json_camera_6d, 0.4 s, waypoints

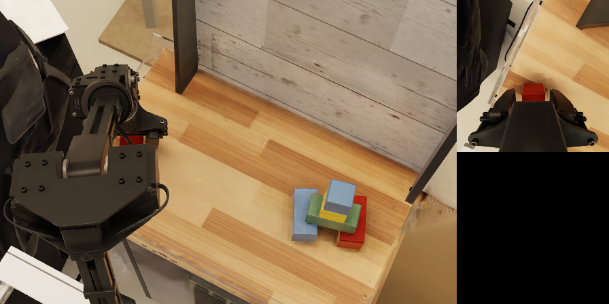R -124 -14 917, 0 38 92, 100 -1 0, 48. Camera 870, 0 -40 -92
{"arm": {"position": [-0.124, -0.014, 0.917], "rotation": [-0.006, -0.923, 0.385, 1.000, -0.005, 0.002], "gripper": 0.048}}

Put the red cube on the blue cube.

{"arm": {"position": [-0.124, -0.007, 0.927], "rotation": [0.000, -0.920, 0.393, 1.000, 0.000, 0.000], "gripper": 0.048}}
